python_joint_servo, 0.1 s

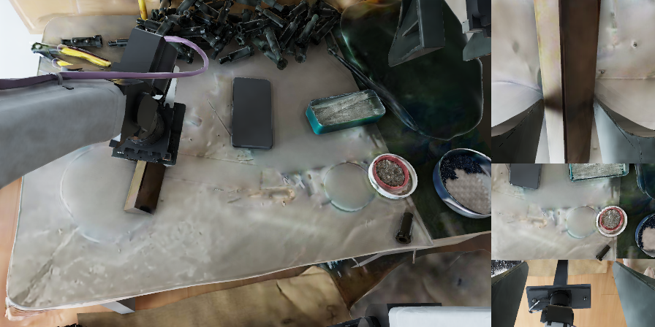R joints -12 84 111 -87 -4 -9, 273 -281 329, 50 -3 -87, -4 -100 1, 87. L joints -30 116 75 -26 -5 -9, 372 30 17, 38 -12 -92, -33 -94 -2, 51. Camera 60 1 563, 43 -21 -88, -23 -97 12
right.servo_j([-0.210, 1.475, 1.943, -1.520, -0.078, -0.156])
right.gripper.move(0.087)
left.servo_j([-0.517, 2.020, 1.307, -0.455, -0.083, -0.155])
left.gripper.move(0.051)

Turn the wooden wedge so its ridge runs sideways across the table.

right.servo_j([-0.144, 1.478, 1.842, -1.420, -0.038, -0.082])
left.servo_j([-0.487, 1.973, 1.282, -0.460, 0.038, 0.092])
left.gripper.move(0.038)
